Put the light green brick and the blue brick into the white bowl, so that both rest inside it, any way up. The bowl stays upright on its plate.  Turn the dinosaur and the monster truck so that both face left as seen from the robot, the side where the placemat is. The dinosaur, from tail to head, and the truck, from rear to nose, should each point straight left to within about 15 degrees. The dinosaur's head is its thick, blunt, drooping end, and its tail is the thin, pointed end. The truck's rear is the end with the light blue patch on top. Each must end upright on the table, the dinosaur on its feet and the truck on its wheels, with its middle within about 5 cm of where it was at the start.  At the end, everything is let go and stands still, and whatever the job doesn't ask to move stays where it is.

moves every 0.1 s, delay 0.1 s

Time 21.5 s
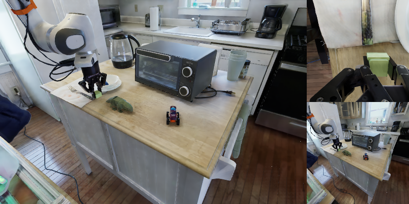C534 R432601417499600501562500579032e398450347

R496489490
R496496489
R497497490
R499496494
R500496497
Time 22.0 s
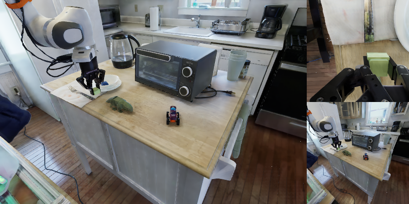C534 R431597415499600500561501579032e396448343

R501497499
hold
hold
hold
hold
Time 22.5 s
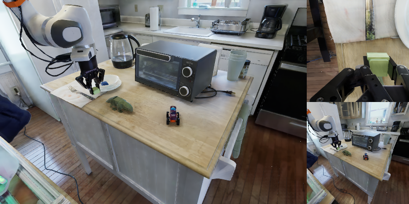C534 R431596415499600500562501579032e396447341

R502483506
R504465511
R509462525
R513465537501499499490
R514477540
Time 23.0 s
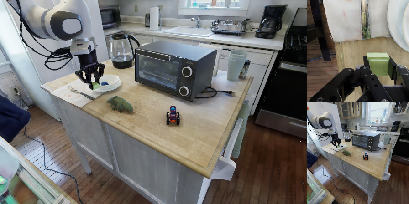C534 R432589418500600499562501579032e395446339

R515491544500498500490
R517502548
R517509548
R517520549499498501490
R516529549
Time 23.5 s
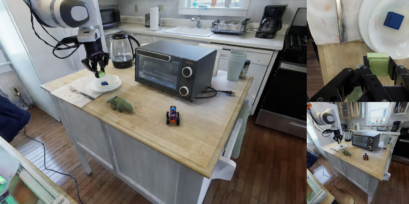C534 R437582431501600501561499579032e396448343

R514531545499498501490
R510536535499498502490
R507537527
R504535520
R503531517
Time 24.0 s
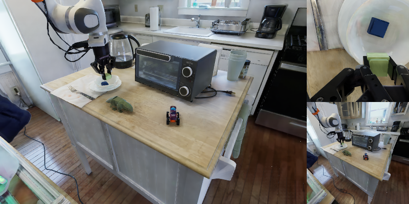C534 R441591440501600499560501580032e400454354

R502527517
R501523516502498501490
R501520515503498501490
R501519515503498501514
R501519514503498501514
